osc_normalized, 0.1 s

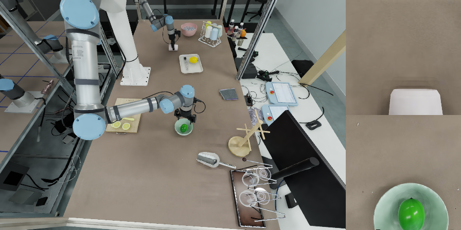R 480 -592 119, 0 0 -100, 93 -36 0, 88. L 351 456 28, 14 1 -99, -2 -100 -1, 86. Camera 448 -1142 1009, -5 56 -83, 100 5 -3

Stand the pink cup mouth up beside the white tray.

[0.000, 0.000, 0.000, 0.000, 0.000, 0.000, -1.00, -0.003, 0.000, 0.000, 0.002, -0.041, 0.003, -0.96]
